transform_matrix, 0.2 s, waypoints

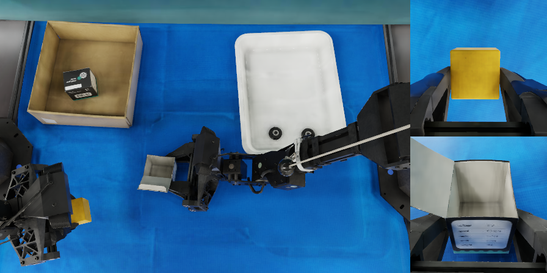R -5 80 28, 3 93 -35, 99 -9 -14, 47. L -101 229 131, 12 -40 -91, -96 -26 -1, 40. Camera -164 -16 801, 30 2 -95, 3 -100 -1
right matrix: 0.166 0.986 0.034 -0.005 0.345 -0.091 0.934 0.080 0.924 -0.143 -0.355 0.028; gripper: 0.047
left matrix: 0.238 -0.964 0.116 -0.101 -0.878 -0.265 -0.399 0.229 0.416 -0.007 -0.910 0.131; gripper: 0.040

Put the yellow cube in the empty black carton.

right matrix: 0.021 1.000 -0.004 -0.005 0.343 -0.004 0.939 0.088 0.939 -0.021 -0.343 0.029; gripper: 0.042
left matrix: 0.179 -0.981 0.078 -0.078 -0.892 -0.196 -0.407 0.213 0.414 0.003 -0.910 0.141; gripper: 0.036
